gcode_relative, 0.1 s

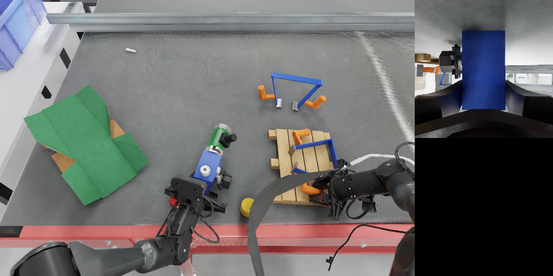R 268 -338 48, 28 38 -88, 88 -47 7, 22. L 326 -30 74, 86 -40 -32, 42 91 0, 54. Camera 0 -9 746, 57 -5 -82, -10 -99 -1

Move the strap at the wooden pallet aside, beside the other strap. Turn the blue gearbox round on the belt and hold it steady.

T1 G91 G1 X1.1 Y-0.3 Z10.4 A-0.1 B-0.1 C0.1 S0.0
T2 G91 G1 X-0.1 Y0.1 Z2.2 A-0.1 B-0.1 C-0.5 S13.2
